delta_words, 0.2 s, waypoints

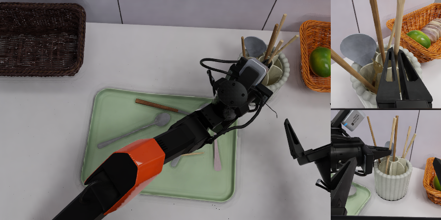R 286 690 230, -33 -7 94, 94 -1 33, 96. L 229 753 373, 65 15 74, 75 -1 -66, 5. Camera 925, 0 94 33, 100 0 0

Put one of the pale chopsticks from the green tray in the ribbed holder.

R right 0 tipaway 0 open 1 L near 1 tipaway 1 open 18
